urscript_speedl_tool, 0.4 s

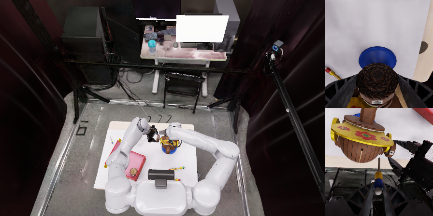R 23 1197 560, -21 89 40, -98 -18 -11, 11. L -47 1358 582, 47 87 -9, 19 0 98, 58. Camera 1518, -1 84 54, 100 1 0

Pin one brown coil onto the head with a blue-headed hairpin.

speedl(in_tool([0.001, 0.010, 0.025, 0.06, -0.02, -0.22]), a=5) # right
rq_move(255) # right
speedl(in_tool([0.000, 0.000, 0.000, 0.00, 0.00, 0.00]), a=5) # left
rq_move(202) # left
